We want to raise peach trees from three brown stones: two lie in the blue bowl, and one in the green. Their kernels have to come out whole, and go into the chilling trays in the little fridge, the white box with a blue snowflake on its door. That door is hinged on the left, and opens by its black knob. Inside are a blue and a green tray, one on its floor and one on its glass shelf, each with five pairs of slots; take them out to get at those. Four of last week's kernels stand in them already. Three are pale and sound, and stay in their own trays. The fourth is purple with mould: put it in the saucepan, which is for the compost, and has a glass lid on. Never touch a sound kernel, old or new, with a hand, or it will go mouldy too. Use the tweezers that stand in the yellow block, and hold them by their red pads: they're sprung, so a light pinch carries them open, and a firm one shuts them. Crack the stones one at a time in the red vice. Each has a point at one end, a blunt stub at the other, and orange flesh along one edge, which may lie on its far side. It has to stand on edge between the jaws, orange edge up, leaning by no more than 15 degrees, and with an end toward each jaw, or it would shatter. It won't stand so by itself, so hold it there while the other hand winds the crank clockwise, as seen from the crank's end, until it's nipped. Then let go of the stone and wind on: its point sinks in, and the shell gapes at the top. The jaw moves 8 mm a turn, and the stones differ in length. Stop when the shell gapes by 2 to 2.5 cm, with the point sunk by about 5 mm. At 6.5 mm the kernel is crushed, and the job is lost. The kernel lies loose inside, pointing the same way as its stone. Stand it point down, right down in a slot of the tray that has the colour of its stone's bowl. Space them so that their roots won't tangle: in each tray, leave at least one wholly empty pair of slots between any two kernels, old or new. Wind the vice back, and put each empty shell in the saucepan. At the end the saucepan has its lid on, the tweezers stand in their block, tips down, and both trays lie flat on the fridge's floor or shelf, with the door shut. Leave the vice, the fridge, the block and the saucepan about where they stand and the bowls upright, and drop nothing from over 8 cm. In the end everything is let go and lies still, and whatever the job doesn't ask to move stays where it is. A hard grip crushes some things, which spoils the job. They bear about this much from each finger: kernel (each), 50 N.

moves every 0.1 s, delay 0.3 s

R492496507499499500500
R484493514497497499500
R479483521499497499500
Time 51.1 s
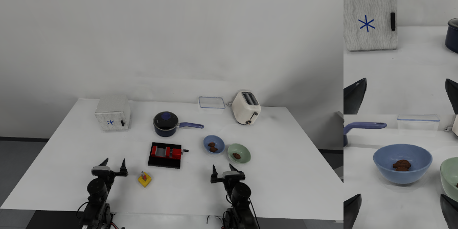C547 R572687331493525597600498507088 L429681335504518598600498496088

R477473526501498500500
R486478518
R486480518501499501500
R480482522498497500500
R476480524499496501500
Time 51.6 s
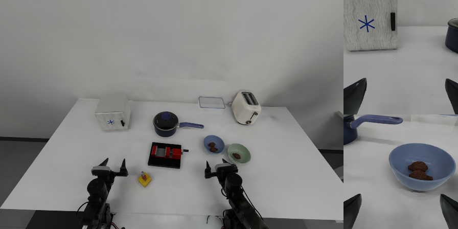C547 R563685338488532594599496514088 L429681335504518598600498496088

R476480524499497501500
R475481525498497500500
R474480526497497500500
R474483525496496500500
R474486525496496500500
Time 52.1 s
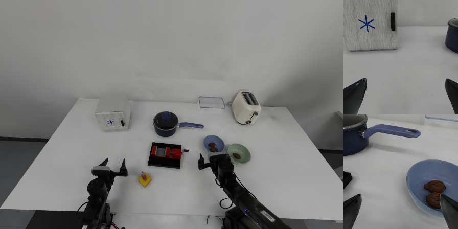C547 R552679348482538591598495521088 L429681335504518598600498496088

R473487525496496499500
R472487525495496499500 L499499505499500500460
R472488525495495499500 L499498511497500500460
R472490524495495500500 L499493514498500500460
R471492524495495500500 L499485517500500500478
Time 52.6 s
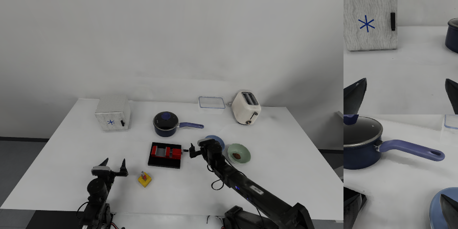C547 R540673361477545586596495528088 L429682335505519598600498496074

R471492525495495499500 L498480520501500500490
R471493525495495499500 L498481521501500501500
R471494525495495499500 L498481525499500501500
R471496525495495499500 L497480529498500501500
R471497524495495499500 L497480531498500501500
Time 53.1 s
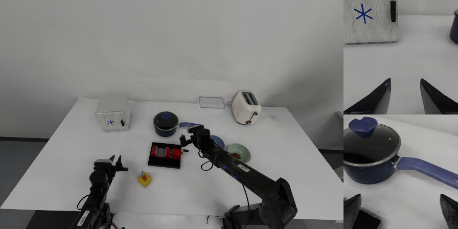C547 R526669373471552581593496536088 L429683342504529596600498496033

R472497524494495498500 L496481534496500501500
R473497523494495498500 L496482538494500501500
R473498522495495498500 L496484539493500501500
R483501513496497499500 L497490524496501501500
R485502512497497499500 L497490524496500501500
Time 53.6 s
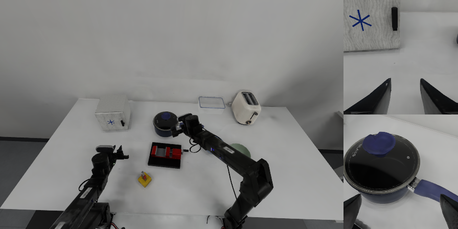C547 R513666385466558574590498543088 L427678357503539592600498497033

R482499516497497499500 L497488532494500501500
R480499518496497499500 L496486536493500501500
R486501511496497499500 L496491526495500501500
R489502508497498499500 L496493520495500501500
R490502508498498499500 L497493520496500501500
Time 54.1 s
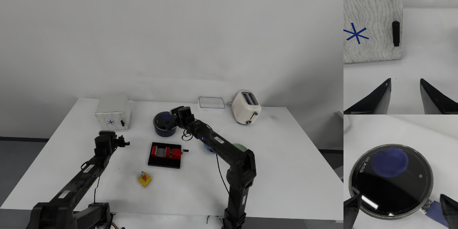C547 R504665393464562569588499547088 L427674371503549587600498497033

R490502508 L498491519497500501500
R492502507498498500500 L498493516497500501500
R493501506 L498494514
R494502505 L498494512499501501500
R495502505499499499500 L498494511499500501500
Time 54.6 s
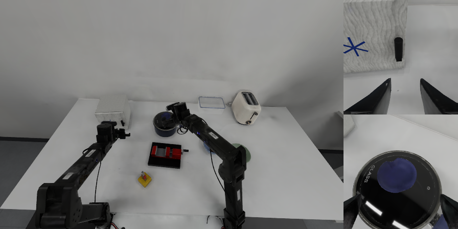C547 R500665397462564567587499550088 L426673378503556583600499498033

R495502505 L498493511
R495502504 L498494511499500501500
R495503504498499500500 L499494511
R497503503 L499495508
R498503502 L499495505
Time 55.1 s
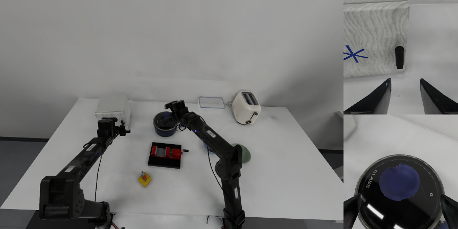C547 R498664398462565566586499551088 L426672382503558581600499497033

R499503502 L499495504
R499503502 L499495505
R499503502 L499494505
R499503502 L499494505
R499502502 L499496503
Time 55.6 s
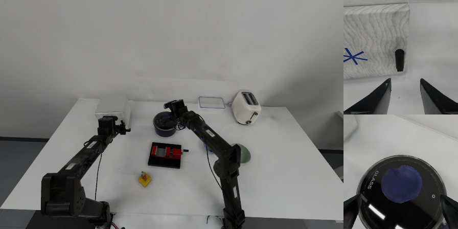C547 R498665399462566565586500551088 L426672383503559581600499497033

L499499502
hold
L500498501
L500498501
hold
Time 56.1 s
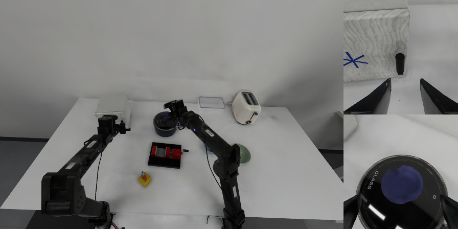C547 R497665399461566564586500551088 L425671384503558581600499497033

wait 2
R498510506
R495521512
R493524516
R491518517
R491509514
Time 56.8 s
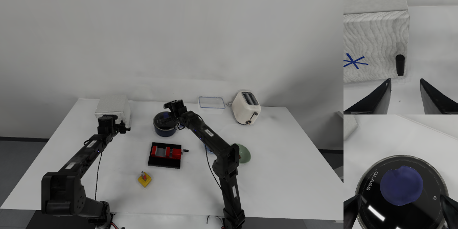C547 R497669401462567564586500551088 L425671384503558581600499497033

R493506511
R496503506
R499501502
hold
hold
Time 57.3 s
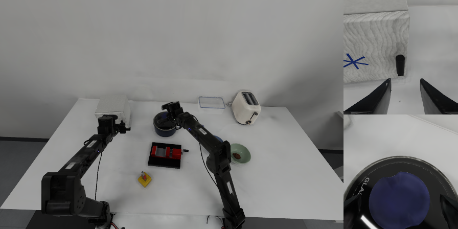C547 R494676407462567564586501551088 L425671384503558581600500497033

R499498501501500500460 L497507510
R500499501501500500460 L494515521
R500499501501500500460 L495519524
R500499500501500500471 L498516523
R500499500501500500471 L500510519
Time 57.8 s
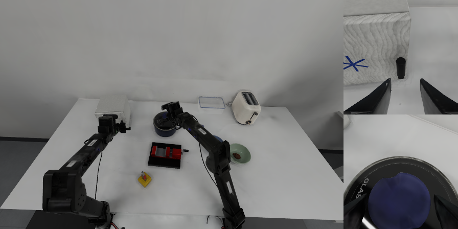C547 R494676407461567564586501551060 L424674388502558581600500498033

R500499500501500499471 L501508514
R500485500 L501504507
R500472500 L501502503
R499466500
R498467501 L502501500
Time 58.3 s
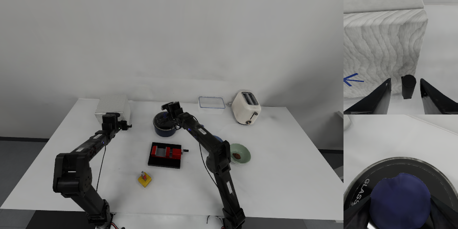C547 R494675407462567564586500551060 L423679396502558581600500498033

R501481500 L502502499499501500475
R503493499500501501490 L501502500499501500475
R517496501500504501490 L501502499499500500488
R530491502502506502490 L500501499500500500495
R538483506504508503490 L499501499500500500495
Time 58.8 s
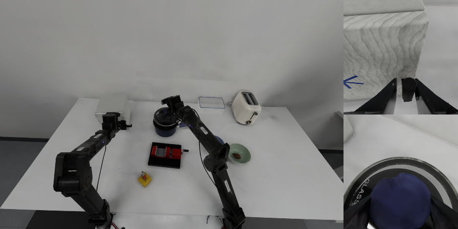C547 R494667407463568563586499551060 L424679396503558581600499497013

R538479509506509504490 L499501495499501500495
R535483507505508503490 L498501489499502500490
R535486505504507503490 L497502485499503500490
R524486504504505503490 L498502489
R524485505504506503490 L497501488498503500490
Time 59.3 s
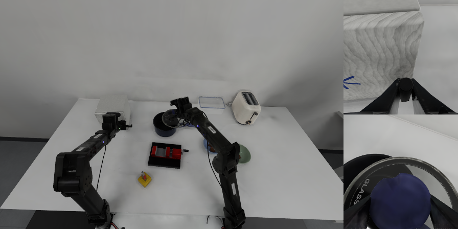C547 R511668406470569566591499542060 L424679395504558581600500496013

R529485504504507503490 L496501484498504500490
R534486503504507502490 L495502480498505500490
R527486505504506502490 L496501485498503500490
R526486506504506502490 L494501485498503500490
R530486504504506502490 L492501481498504500490
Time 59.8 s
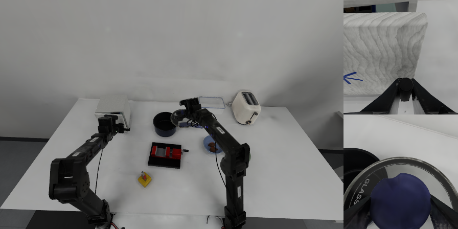C547 R526668406477569568595499532060 L423679389509559580599500490013

R533486503504507502490 L491501478498505500490
R527486505504506502490 L493501484498503500490
R526486505505506502490 L491501484498504500490
R529487504504506502490 L488501481498505500490
R535486504504507502490 L486501478498506500490
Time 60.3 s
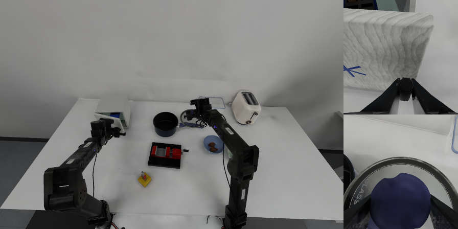C547 R542667407485569571598499522060 L420679382513560579599500483013

R528486505504506502490 L490501484498503500490
R526487504504505502490 L488501485498503500490
R529488503504506502490 L484501482498505500490
R535487504504507501490 L481501479498506500490
R527486505505506501490 L486500485498503501490
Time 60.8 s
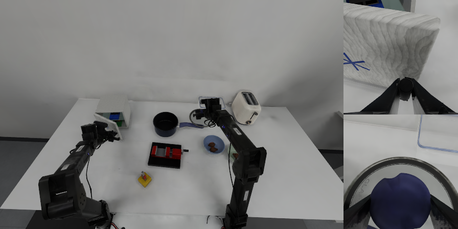C547 R556667408491569572599499513060 L415679375520562576597500475013

R526487504505505501490 L485500487498503501490
R530486504504505501490 L481501485497505500490
R536486504504507501490 L477501483497506500490
R528486504504506500490 L484500488498504500490
R525487504504505500490 L481500489498504501490
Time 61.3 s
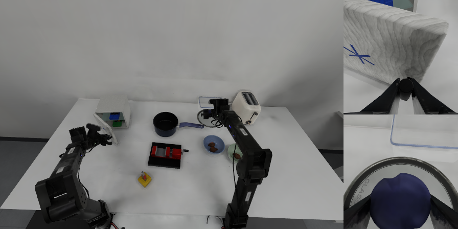C547 R570667408497569572600500504060 L407679368527563573594500466013

R529486504504505501490 L476500488498506501490
R532487504504506501490 L474500488498506501490
R525495504504505500490 L471500490498507501490
R512504504504502500490 L466500492498509501490
R503503504503500500490 L476500494499507501490
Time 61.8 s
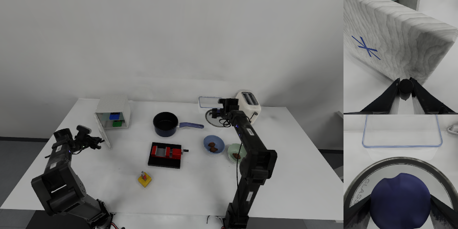C547 R585666408505568573600500493060 L396679363533565568591499458013

R500510504504500500490 L482500498499507501490
R501519505505500500490 L481500499499508501490
R500522504504500500490 L479500499499507500490
R500520506505500500490 L481500501499507500490
R500520507505500500490 L482500502499507500490
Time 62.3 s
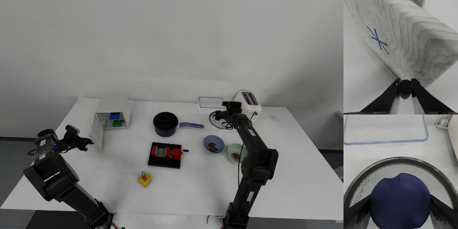C547 R589676407507569572600500491060 L382679361538568562586500448013

R500521506504500500490 L483500502499506500490
R500508506504500500490 L493500500499504499490
R501503506505500500490 L494500501499504499490
R501503507505500500490 L491500502499505500490
R500507506504500500490 L490500503499504500490
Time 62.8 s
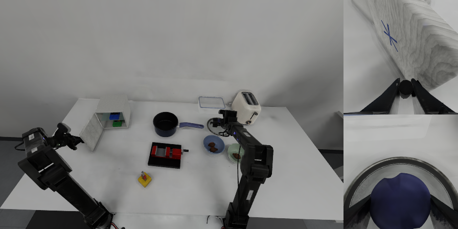C547 R588690407507570571600500491060 L373679363542569558581500441013

R500507505504500500490 L493500502499504499490
R500500505504500500490 L496500500
R500496506504500500490 L497500500499502499490
R500495506504500500490 L496500501499502499490
R500497505503500500490 L495500501
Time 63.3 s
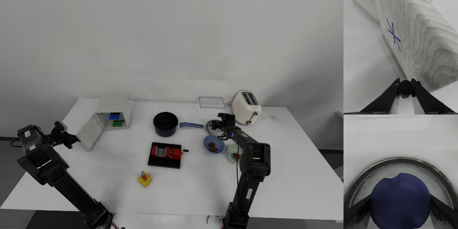C547 R589695407507569572600500491060 L368679365545570555577500437013

R500498504503500500490 L495501501499502499490
R500499503 L495501501499502500490
R500499503 L497500500
R500499503
R500499502
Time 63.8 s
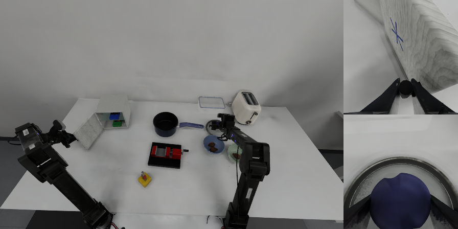C547 R589696408507567574600500491060 L365679367546570554576500435013

L501501498
R500498501 L501501498
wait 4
L500501499499501500515
L500501499499501500515
L501500500500500499511
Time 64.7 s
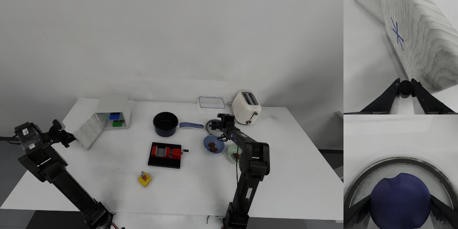C547 R589696408507567574600500491060 L365679367547570554575500434013

L502498502
L502498502
L501498502
L501499501
L494488493500494499500
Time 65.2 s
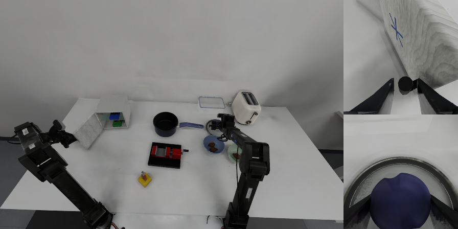C547 R589696408507567574600500491060 L365680366546572552575500433027

L486478485500488499500
L485476484500487500500
L497483480501488500540
L508490475502489499540
L514493473503491500535
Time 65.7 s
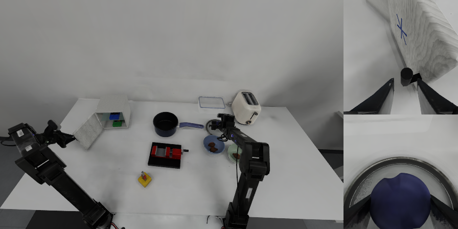C547 R589696408507566574600500491060 L360674362541571558582499443027

L517497474504492501516
L515500482503495501506
R500500500500500500529 L516501484504495502500
R500500500500500500529 L521503481505495502500
R500501500500500500523 L519501482504495502500
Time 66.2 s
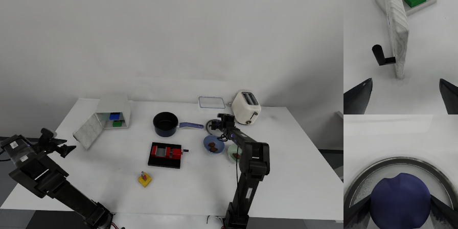C547 R589696408507566575600500491060 L368672349534569564589498455076

R500504497498500501505 L522503489504494502500
R500504497 L528507494505492501500
R500504497 L523505498505493501500
R499490490 L521505508505494501500
R499476483 L524508515504493501500
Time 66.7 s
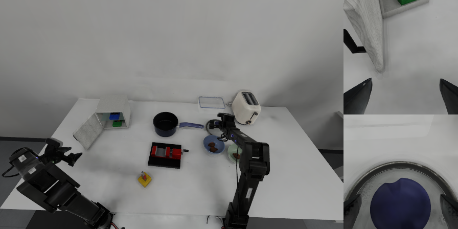C547 R589695409507565576600500491087 L380676340528565570593499464076

R499476486 L519506514503494502500
R496484483497499500474 L514506516503493503500
R493491476493498500474 L517509521503492502500
R493491479494497500485 L514506519503493502500
R490497481492495499500 L512505521504492502500
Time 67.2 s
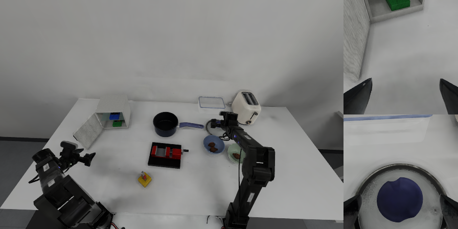C547 R588686404507566575600500491077 L392680344522562575596500472076

R488504478488494499500 L516507524504492503500
R488503479488494499500 L515505523504492503500
R488502480489494499500 L510503527505491503500
R487504479488494499500 L509503532506490502500
R486505478487493499500 L509504534506490502500
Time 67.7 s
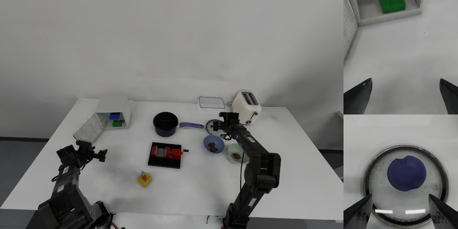C547 R584683394503575566600499497062 L404687353517560578598499479076

R487504477488493499500 L503501537507489502500
R487504477488494499500 L498499540507489502500
R487504477488494499500 L496497541508490502500
R487504477488494499500 L492493542508490502500
R487504477487494499500 L490492542508491502500
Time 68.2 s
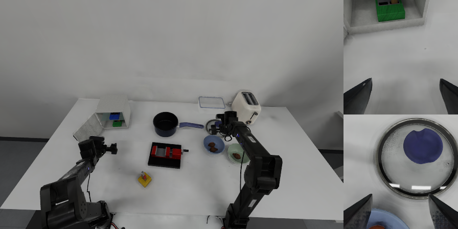C547 R579685385499586551600498506062 L410693368508558581600499491076

R488503478488494499500 L489492539507491502500
R492504484491495500500 L491492527506493502500
R494506486492496500500 L492492522505495502500
R493505488493496500500 L493492522505495502500
R492504489493496500500 L493493521505495502500
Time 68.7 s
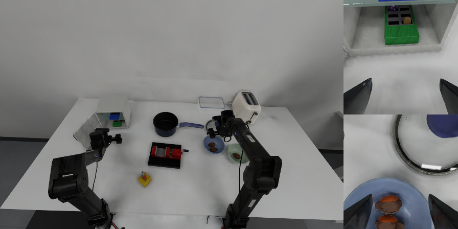C547 R574685376497593536599498514062 L409694384499553585600499501076

R493504490494497500500 L493493517505495501500
R495503491495498500500 L494492515505496501500
R496503492496498500500 L494492513504497502500
R496503493496498500500 L495492512504497502500
R496503494496498500500 L495492511504497502500
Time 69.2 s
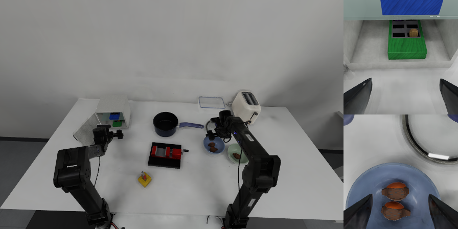C547 R572686372495596529598499517062 L407695391496551586600498506076

R496503494496498500500 L495493511504497502500
R496503494496498500500 L495492511504497502500
R497503495497498500500 L496492508503497502500
R498502497 L496492505503497502500
R498502498 L496493503503498502500
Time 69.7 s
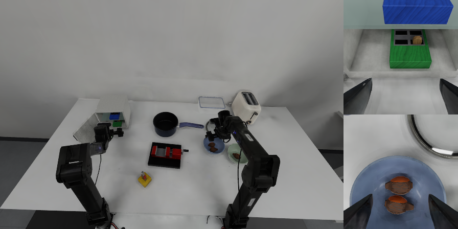C547 R571686370495597525598500519062 L406695395495551586600498507076

R498502498 L497494503503498502500
R498502498 L497493503503498502500
R499502498 L497493503503498502500
L498495502
L499496501
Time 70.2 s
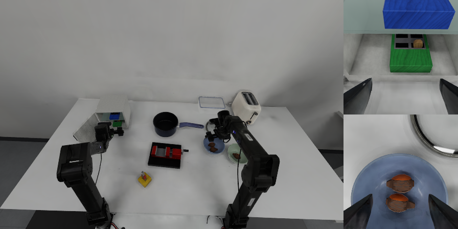C547 R570686370495597524598500520062 L406694396493550587600499509076

L499498501
hold
hold
L504504511
L509509522500501500500
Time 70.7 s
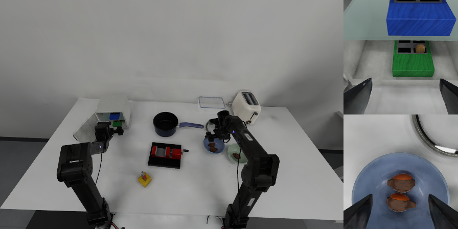C547 R570686369495597524598500520062 L406693397492548587600500510076

L507513527
L500513526
L497510520
L498508514
L499504508
L499502504
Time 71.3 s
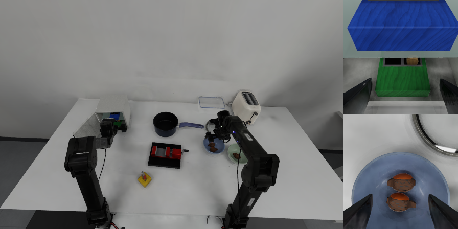C547 R570686369495597523598500520062 L408698407493548587600500508076

hold
hold
L500502500499500500472
L500502500499500500472
L500502500499500500484
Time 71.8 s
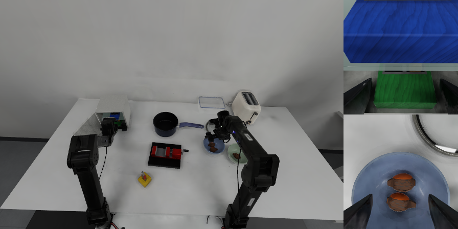C547 R570686369495597523598500520062 L408699409493547588600500509076

L500502500499500500490
L500502500499500500490
L500502499500500500490
L500502499
hold
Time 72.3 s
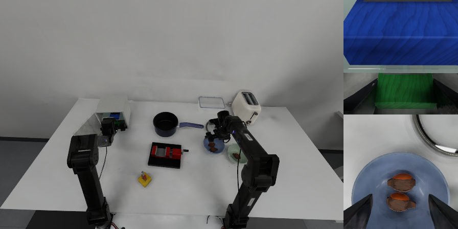C547 R570686369495597523598500520062 L408699410492548588600500509058

L500497498
L500492498
L502492483
L504493469
L504493475
L503492476
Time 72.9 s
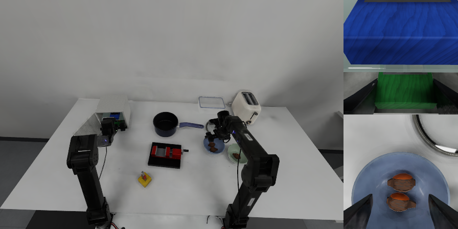C547 R570686369495597523598500520062 L408698407493549587600500509058

L503492470
L502492471
L502491471
L504490469503501500490
L504490472503501500490
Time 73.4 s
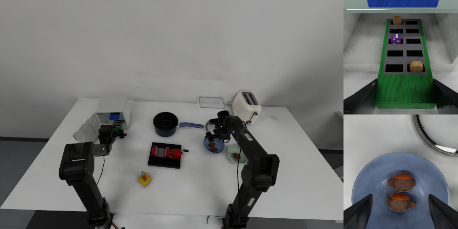C547 R570686369495597523598500520062 L410698391492550586600500509058

L504490472503501500490
L504490469504501501490
L503490472504501501490
L501489481504503501490
L499489487504505501490
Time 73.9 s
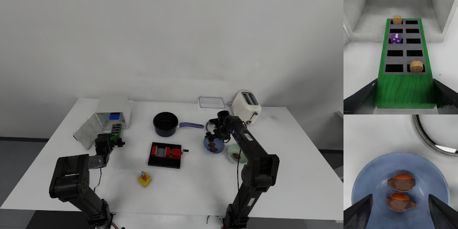C547 R570686369495597523598500520062 L411698374492551586600499509058

L495491486503512501490
L492491485502519500490
L491491484502523501490
L494490485502525501490
L494489485503526501490
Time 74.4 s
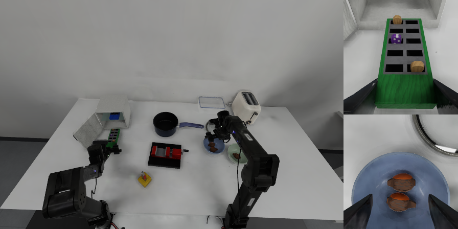C547 R570686369495597523598500520062 L408697365502551586600499499058

L494491484503526501490
L496493483502525501490
L498494484502524501490
L500501487503519500490
L501507489503514499490
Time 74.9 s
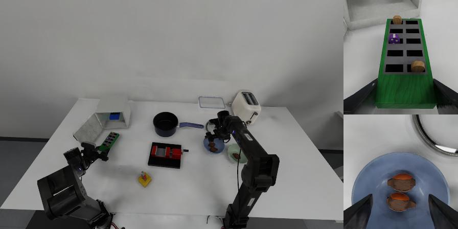C547 R570686369495597523598500520062 L401696357531552580594498465058

L502503494504509499490
L503500499505505500490
L504500502505503500490
L503501502504502499490
L503501502504502499490
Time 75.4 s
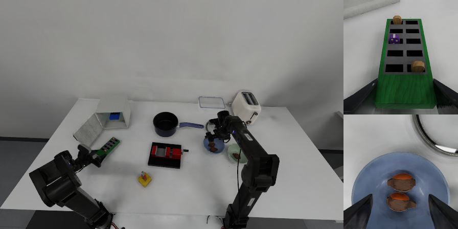C547 R570686369495597523598500520062 L400700353544552573586498449058

L503500502504502499490
L503499502504502499490
L503500502503502499490
L504501501503502499490
L503500500
